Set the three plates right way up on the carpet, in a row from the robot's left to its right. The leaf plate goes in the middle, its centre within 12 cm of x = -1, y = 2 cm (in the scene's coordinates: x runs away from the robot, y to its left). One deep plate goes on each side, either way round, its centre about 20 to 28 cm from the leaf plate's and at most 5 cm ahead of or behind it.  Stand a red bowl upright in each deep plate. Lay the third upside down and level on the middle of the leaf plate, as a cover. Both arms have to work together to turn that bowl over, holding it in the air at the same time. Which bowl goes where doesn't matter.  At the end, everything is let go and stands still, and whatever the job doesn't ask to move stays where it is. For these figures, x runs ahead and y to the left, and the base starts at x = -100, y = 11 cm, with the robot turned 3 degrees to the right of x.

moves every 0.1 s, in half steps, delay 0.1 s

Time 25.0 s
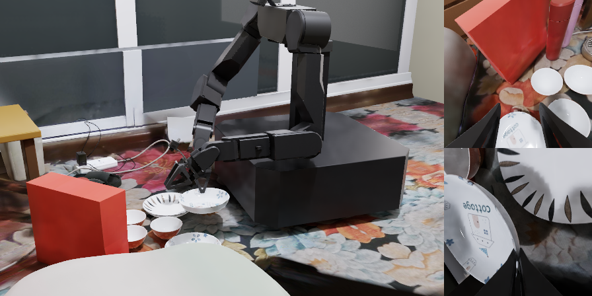C520 R480706685505586449492551586004e479623772 L455669615422554470480524595044e570641640

R464500562498506499497 L516536516488520486500
R465500562498506499497e507494559 L517534514488520486500
R463502564500506500497e510494556 L517534512488520486500
R462506572501508503497 L515534511487522488500
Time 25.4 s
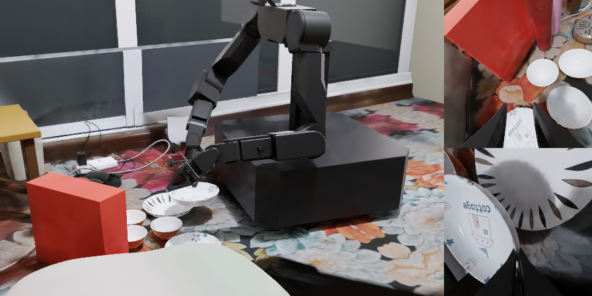C520 R472706697503585448497552585004e478620783 L457673618422558477497533594033e572639634

R460506573503508503497 L515534511485522487500
R459502571501506503497 L516532509486520485500
R460502567500506500497 L513528511487520488500
R459504571502508501497 L509526511487520488500
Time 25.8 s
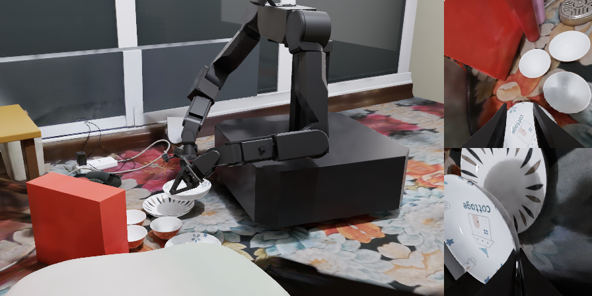C520 R465706710500585448500552585004e479618793 L459678621424563484514541590033e573637629

R457508577504510501497 L510526509487520488500
R453512582504510501497 L504522508487520489500
R452512584504510499497 L501518504487520489500
R454514584506510500497 L501518504487520489500
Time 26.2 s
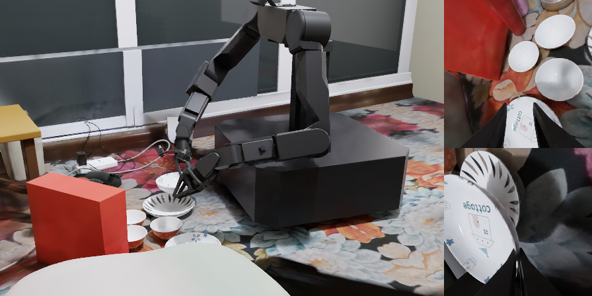C520 R458705721498584446503554584004e480614801 L462683625427568490531546583033e573634625

R454512584506510502497e512490535 L503516505486522491500
R454510584504510501497e514492536 L504518508487522489500
R455512582504510501497 L503518505485520489500
R453514588506510500497 L501516504485520489500
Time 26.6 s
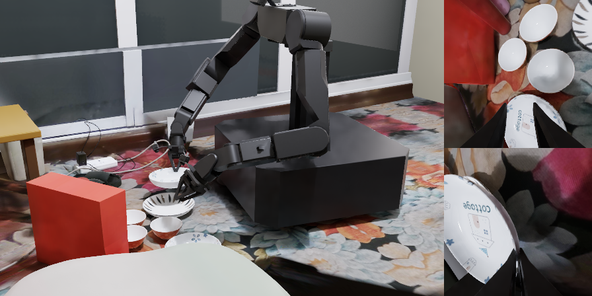C520 R451706733496584446508554584004e481611807 L463686627431572495547550573033e571632620

R451514589508510501497 L500516506487522489500
R451512583506512502497 L501516503486520491500
R451516581506512502497 L501516503486520491500
R451522583506510502497 L503518505487520489500
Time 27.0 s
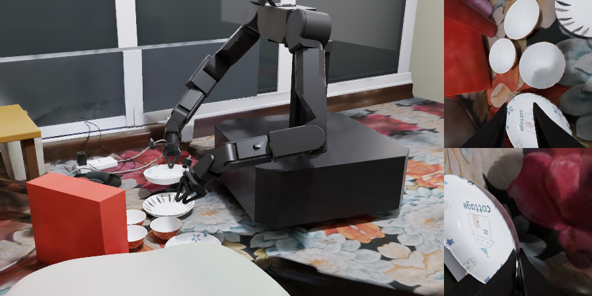C520 R445707746494585447512553584004e482609811 L464689630436577498560552560033e567629617

R452528585506510502497 L501516504487520489500
R449538587506514500497 L500518506486520491500
R452544579506514500497 L504522508486520491500
R458548566506512500497e499528464 L507526511488518490500
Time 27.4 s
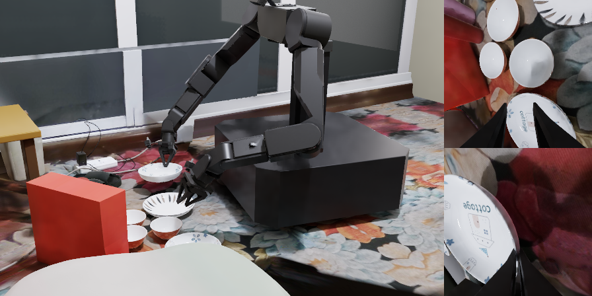C520 R438712760491585448515553584004e482610810 L466693632441581501572552546033e564627614

R470532543504508501497e499524470 L503518503492512493500
R481532526504508501497 L501518504488518492500
R496538520504504499497 L504524508483526488500
R498534514505504497497 L500518506488518490500
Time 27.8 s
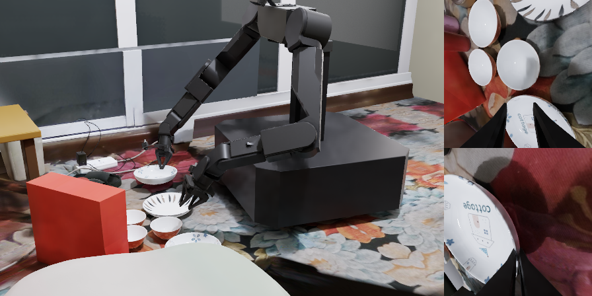C520 R433717765489585448518553583004e482613805 L468697635447585502581550532033e560626613

R496524511 L501516504488516492500
R491514514 L501516504488518492500
R489514515 L501518509488518490500
R488508511 L496510499491510495500
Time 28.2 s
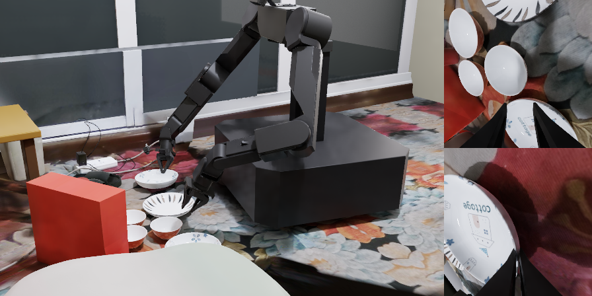C520 R434721765490585448520553583004e482616800 L469701638453588502587546517033e556624612

R487504507 L495508503495510496500
R489504507 L498510508493512496500
R491506508 L496510505491514495500
R491506508 L496510507491514495500
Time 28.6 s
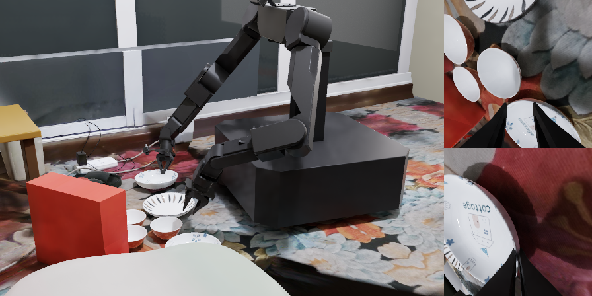C520 R434722766489585448519553583004e481617799 L471703638457590502590542507033e553623612

R494508506 L494510506491512495500
R494506506 L494506506494506498500
R496508507 L492502506
R496506507 L491500510
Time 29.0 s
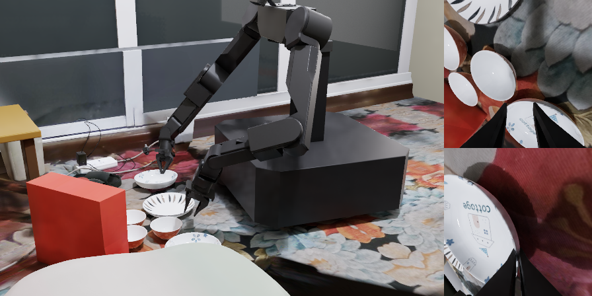C520 R434722766489585448519553583004e481617798 L471704638460592500592540500033e551622611

R496506507 L491500510
R498506506 L491500510
R498506506 L491500510
R500506506 L491500508
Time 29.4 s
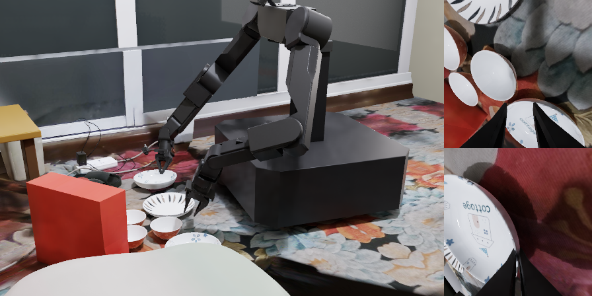C520 R433722766489585449519553583004e481617798 L471704638460592500592540500033e550622612

R502506507 L492500504
R505506506 L496502501
R505506506
R505506506
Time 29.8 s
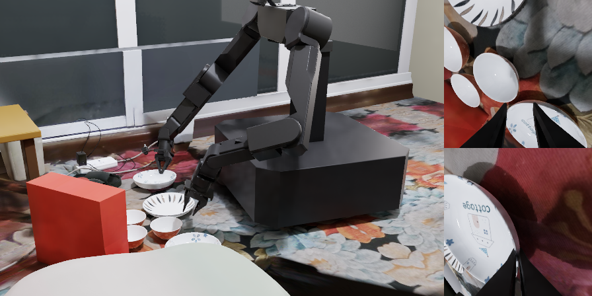C520 R432722766489585449519552583004e481617797 L470704639460592500592540500033e550623612

R505504506
R503504505
R501502504
R501502504
R503504505
R501502504
R501502504
R501502504
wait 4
R501502503502500501527 L488528498
R501502504502500501527 L474554496503500499500
R503500497498496499521 L477568495
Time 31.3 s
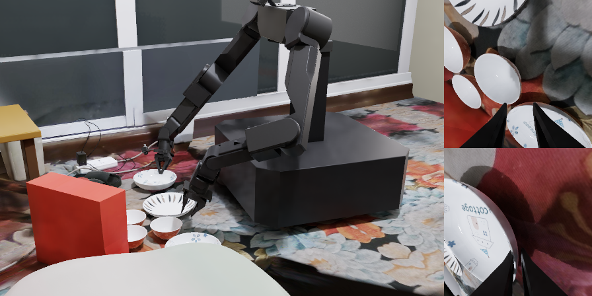C520 R432722766488586450520551584018e481617797 L468707639458591501591542499033e548623614

R504500495 L480566490
R502488507 L492556487
R505474518 L495546488
R506450521 L501528492
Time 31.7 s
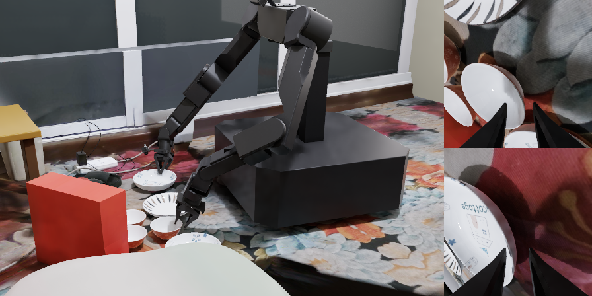C520 R432721767489586451520551584029e481616799 L463717639459591502591541500033e539625620

R510440526 L502518492
R510458503494498500500 L501508496500500500467
R505480483493496502500 L501506498498500499467
R505498472494498500500 L500502500500500500480
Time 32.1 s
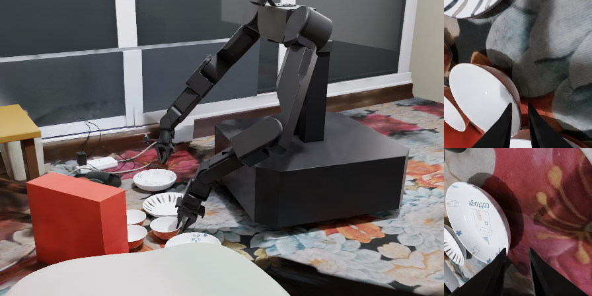C520 R433713775488587453519549585029e483609812 L463720638460592501592540500012e537625621

R504498474494498500500
R504500480
R504500482
R505472491 L499492497
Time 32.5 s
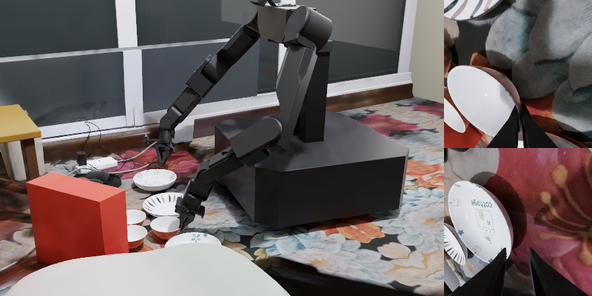C520 R433713773488587452519550585029e483609813 L463720639460592501592540500003e537625622

R504442501 L500482500
R499430510 L498478499
R489430522 L497458497
R494434506 L501442490
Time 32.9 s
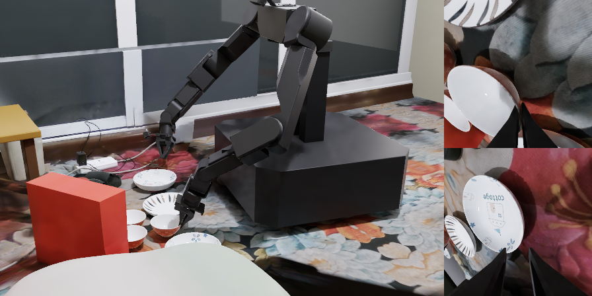C520 R435705772489586451519550584029e484604819 L463718640461592501592539499003e537625621

R495452490e514484528 L497442491
R493474496e514500515 L495458496
R496496505 L502476501
R506506508 L503480499
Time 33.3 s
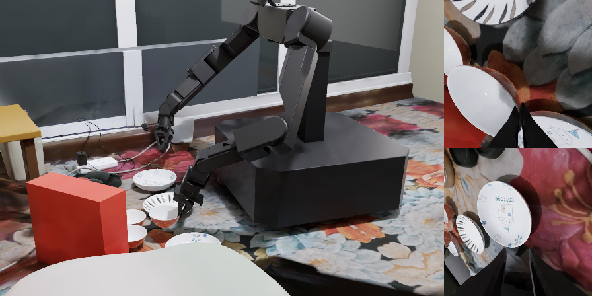C520 R433697772488585449519552583029e486601824 L462709639460592501592540498003e540623616

R498502506 L505482491
R494498505 L507484492
R496498505 L507482492
R497500503 L506484494
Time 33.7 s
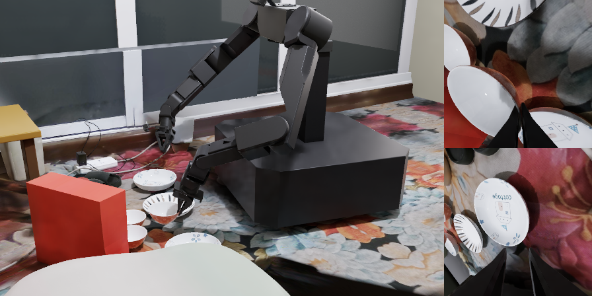C520 R434698772489586450519552584029e487601824 L462705640460592501592540498003e541622615

R497500501 L506492494
L506498494
L508500494
L508500494
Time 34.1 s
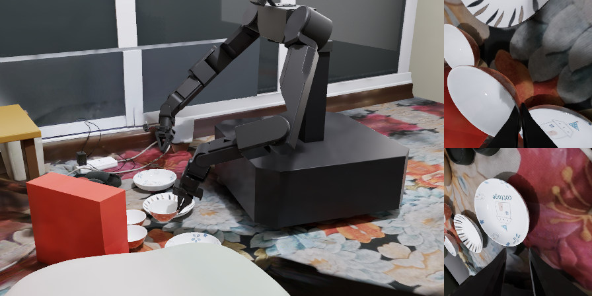C520 R434697772489586450519552584029e487601824 L461704640460592501592540498003e541622615

L508500494
L508502494
L508504496
L503504499
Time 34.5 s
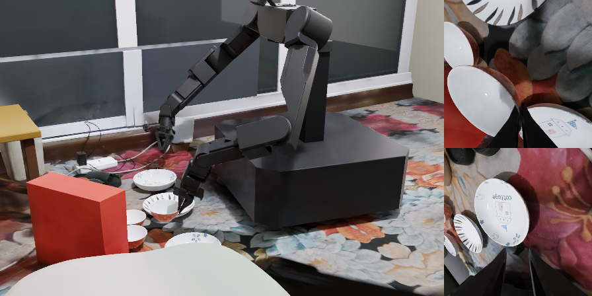C520 R434697773489586450519552584029e487601824 L462704639460592501592540499003e542622614

hold
hold
R508492475491498501532 L502492507509498499497
R516482450485496501532 L504484514518496495497
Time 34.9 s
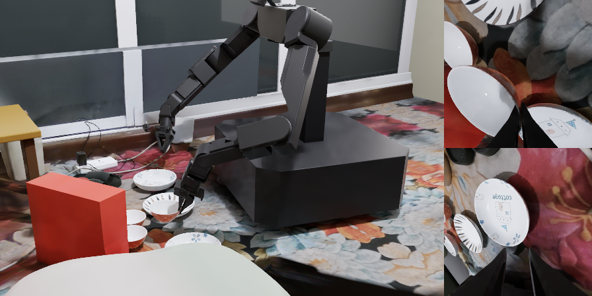C520 R434697772488585449518552583035e487601824 L463704639460592502592540500003e543622614

R526476433479494502520 L502476513522496497497
R531478428477494501500 L500474513524494497497
R531480430477494501500 L500474513524494497497
R531478430479494502500 L501476515525494495497
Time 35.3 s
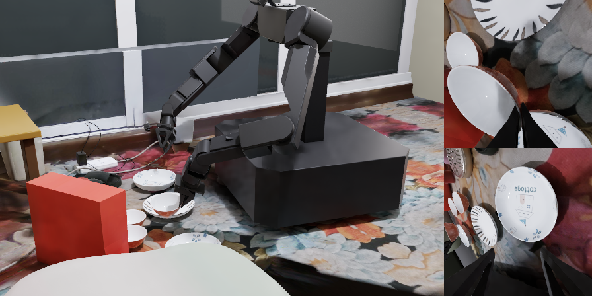C520 R437692761489578438514563577061e488602824 L463699643463592516593536510003e544621612

R530476424477494501500 L505478516525494495497
R532476418475492500500e522534490 L501476515524494497497
R532478420477494501500e523538488 L504476514525494495497
R531480422477494501500 L506478514523496495497
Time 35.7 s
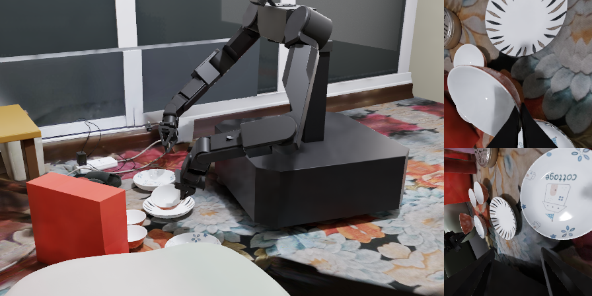C520 R441686748490568427509573567061e490605824 L464694647465588532593529520003e546620611

R530476424477492501500 L504478514523496495497
R525474426476494503500 L504478514525494495497
R530476426475494500500 L502480513525492495497
R534480427477494499500 L507484511523492493497
